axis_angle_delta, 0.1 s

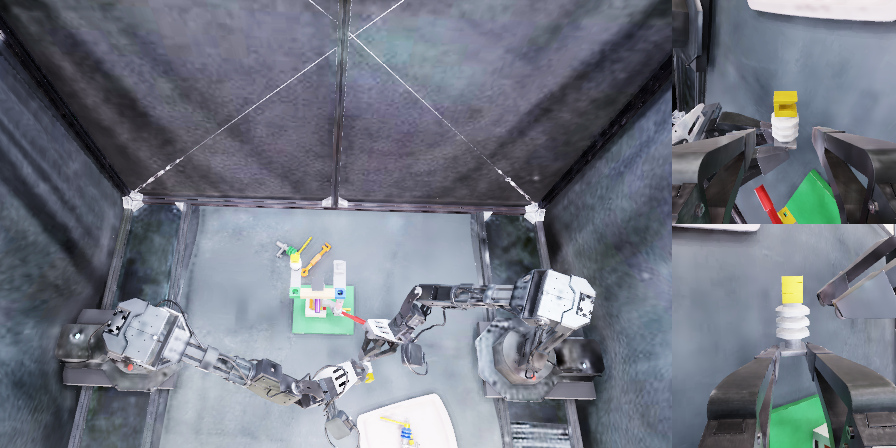R -15 -84 76, -55 54 -64, -3 75 66, 18. L -57 -62 104, 26 -67 -70, -30 63 -72, 42. Camera -214 17 1256, 43 -1 -90, 2 -100 3

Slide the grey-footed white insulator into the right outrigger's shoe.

right position: 0.0 0.0 0.0; rotation: 0.38 -0.33 0.87 0.1; gripper: 0.0
left position: 0.8 -1.6 -1.9; rotation: 0.40 0.44 0.81 0.9; gripper: 4.2
